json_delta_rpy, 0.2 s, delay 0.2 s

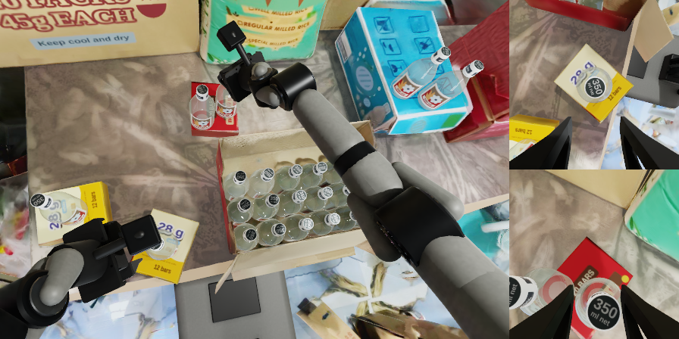R 666 3 210, 56 36 -75, 54 -84 0, 39. L 302 227 276, 11 -41 -91, -97 -26 0, 40. Camera 275 113 822, 24 -21 -95, -17 -97 17

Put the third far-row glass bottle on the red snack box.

{"right": {"position": {"x": -3.5, "y": -1.7, "z": 8.8}, "rotation": {"roll": 0.0, "pitch": 0.1, "yaw": -0.2}, "grip": 0.46}, "left": {"grip": 0.46}}
